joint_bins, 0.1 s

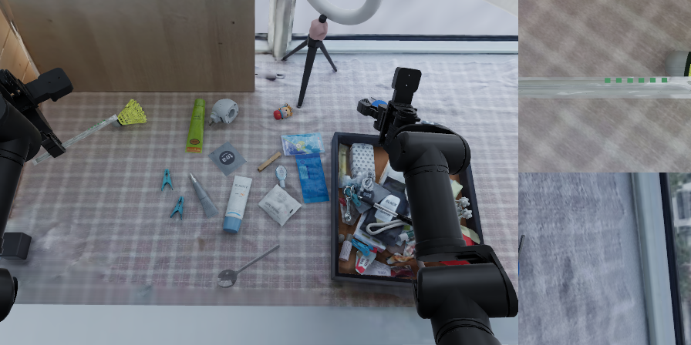R joints -47 -16 11 -50 -27 41 -9, 743 -342 22, 73 -10 -67, -14 -99 -1, 76. L joints -60 39 -39 -55 -41 40 -89, 582 456 80, 11 8 -99, -80 -58 -13, 12. Camera 155 3 863, 42 -2 -91, -1 -100 2

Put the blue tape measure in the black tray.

128 128 129 129 127 127 128 169 128 128 128 128 128 128 128 0
